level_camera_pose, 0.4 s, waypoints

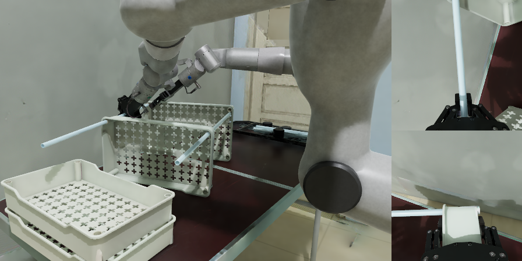R -146 217 1174, -75 64 19, 28 3 96, 56. L -237 230 1008, -56 60 57, 61 76 -21, 10. Camera 411, 0 26 96, 100 0 0
R463554544425564519528503596056 L441557502444560557561576479010

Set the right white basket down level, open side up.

R464554545426564519528503596015 L438558499442561555561576479000
